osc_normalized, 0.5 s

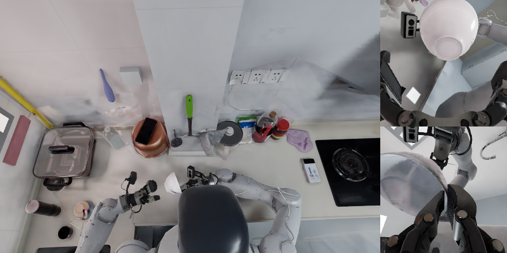R 285 91 221, -20 96 18, -60 3 -80, 3. L 283 187 263, 34 -94 -3, -60 -24 77, 120. Camera 76 33 1307, 46 -1 -89, -4 -100 -1

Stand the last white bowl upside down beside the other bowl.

[-0.006, 0.020, -0.005, 0.002, 0.010, -0.007, 1.00, 0.003, -0.036, 0.012, -0.020, -0.010, -0.001, -1.00]
